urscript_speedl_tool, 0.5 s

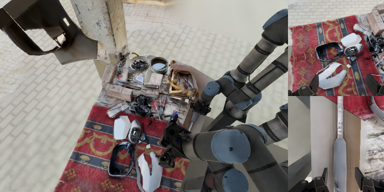R 381 1053 505, 0 100 -1, -89 0 46, 56. L 67 639 157, -44 87 21, 44 0 90, 88. Camera 1122, 0 85 52, 100 0 0

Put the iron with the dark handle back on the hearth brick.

speedl(in_tool([0.000, 0.000, 0.030, 0.00, 0.00, 0.00]), a=5) # right
rq_move(127) # right
speedl(in_tool([0.000, 0.000, 0.000, 0.00, 0.00, 0.00]), a=5) # left
rq_move(0) # left
